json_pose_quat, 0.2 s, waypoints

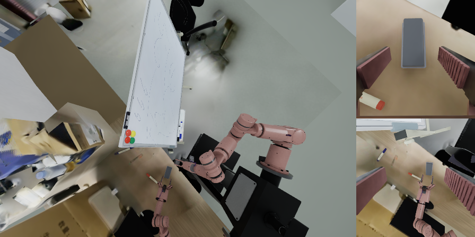R 418 31 436, 30 28 -91, -92 -17 -35, 80. L 409 291 62, 15 -54 -83, -97 -24 -2, 69. Camera 531 -131 1224, 6 -9 -99, -86 -51 -1
{"right": {"position": [0.418, 0.031, 0.436], "rotation": [0.206, -0.765, 0.610, -0.032], "gripper": 0.080}, "left": {"position": [0.409, 0.291, 0.062], "rotation": [0.175, 0.750, -0.592, 0.238], "gripper": 0.069}}

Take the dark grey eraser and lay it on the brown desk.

{"right": {"gripper": 0.081}, "left": {"position": [0.410, 0.291, 0.064], "rotation": [0.175, 0.749, -0.592, 0.240]}}
